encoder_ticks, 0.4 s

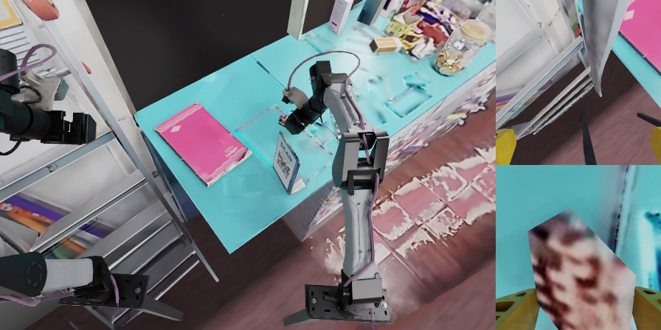R joints 8 147 135 -64 -16 -41, 540 -191 43, 20 30 -93, 78 -63 -3, 63. L joints 13 77 98 -84 7 10, 274 357 300, 46 -1 -89, 2 -100 2, 94. Camera -90 -42 827, 50 1 -86, 5 -100 2
2137,3718,3584,1323,1870,1581,63,2200,2929,3166,1092,2122,2166,94

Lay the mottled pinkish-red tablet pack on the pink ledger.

2228,3686,3722,1227,1894,1689,23,2200,2929,3166,1092,2122,2166,94
